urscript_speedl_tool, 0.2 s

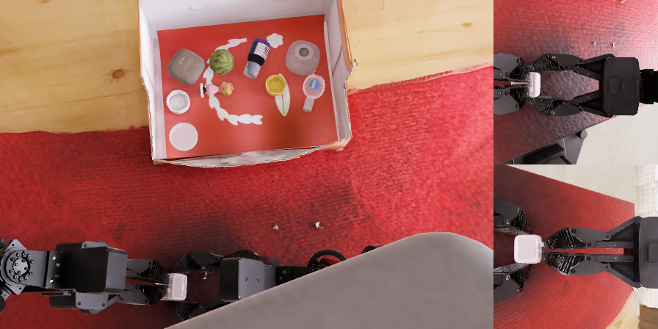R -101 897 52, -81 59 3, 4 -1 100, 35. L -113 873 54, 64 77 -3, -4 0 -100, 0. Camera 907, 0 97 25, 100 0 0

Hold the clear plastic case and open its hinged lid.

speedl(in_tool([0.003, -0.003, 0.001, 0.00, 0.00, 0.00]), a=5) # right
rq_move(171) # right
speedl(in_tool([0.053, 0.003, 0.032, 0.00, 0.00, 0.00]), a=5) # left
rq_move(255) # left
